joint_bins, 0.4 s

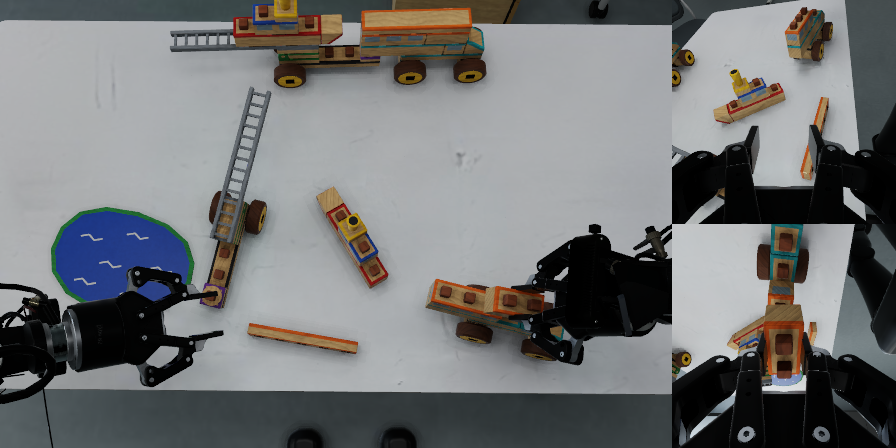R joints 93 -71 -16 112 -123 25 42, 282 -204 194, 10 47 -88, -99 17 -2, 32. L joints -79 72 31 -107 -55 -27 26, 274 174 180, 22 -83 -52, -97 -15 -18, 45. Camera 166 21 1005, 26 0 -97, -1 -100 0

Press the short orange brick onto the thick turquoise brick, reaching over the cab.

148 139 98 130 130 153 113 1 125 152 132 127 133 136 136 134
